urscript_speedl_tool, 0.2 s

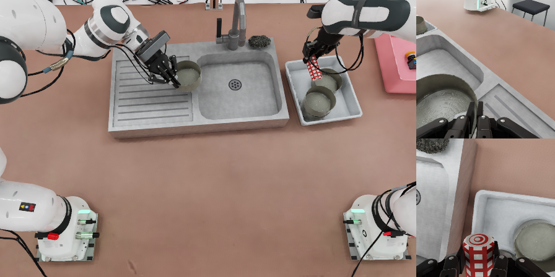R 374 871 656, -20 98 -4, 93 20 30, 38. L -121 868 547, 61 62 -49, -62 -1 -79, 9. Camera 1037, -1 93 36, 100 1 0

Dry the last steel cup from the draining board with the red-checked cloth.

speedl(in_tool([-0.076, -0.091, -0.062, 0.41, 0.40, -0.47]), a=5) # right
rq_move(255) # right
speedl(in_tool([0.087, 0.060, 0.086, 0.05, 0.13, -0.04]), a=5) # left
rq_move(255) # left
